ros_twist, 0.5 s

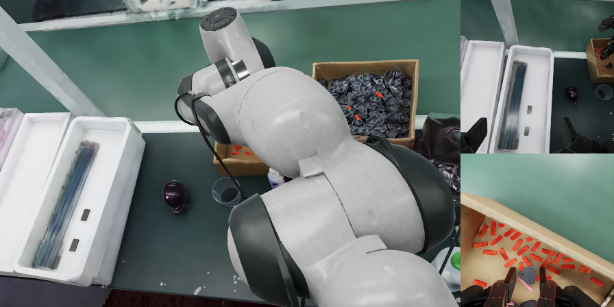R 679 21 19, 0 -1 -100, 51 -86 0, 33. L 352 368 396, 49 0 -87, 3 -100 1, 89. Camera 153 -195 866, 45 28 -85, 13 -96 -25

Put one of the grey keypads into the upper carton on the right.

right_twist: {linear: {x: 0.000, y: 0.001, z: -0.001}, angular: {x: 0.00, y: 0.00, z: 0.00}}
right_gripper: {position: 0.030}
left_twist: {linear: {x: 0.000, y: 0.000, z: 0.000}, angular: {x: 0.00, y: 0.00, z: 0.00}}
left_gripper: {position: 0.089}
